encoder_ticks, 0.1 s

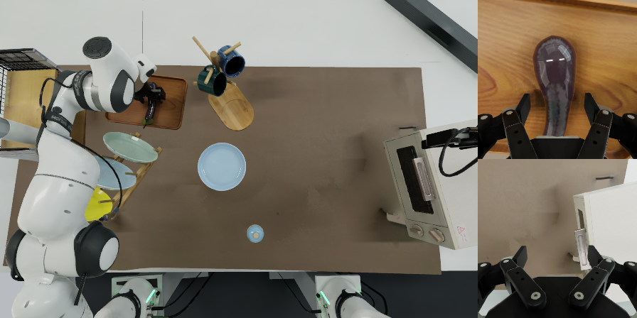R joints 3 -3 -12 -95 -2 93 -7, 538 -496 334, -1 0 -100, -2 -100 0, 87. L joints -9 52 -2 -56 2 110 -6, 775 337 22, -1 0 -100, -2 -100 0, 71. Camera 444 -6 866, 12 0 -99, 0 -100 0
2078,2015,1912,962,2030,3106,1973,87,1948,2640,2023,1408,2068,3295,1981,71

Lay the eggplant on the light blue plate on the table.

2078,2015,1912,962,2030,3106,1973,88,1946,2657,2025,1431,2067,3290,1964,29
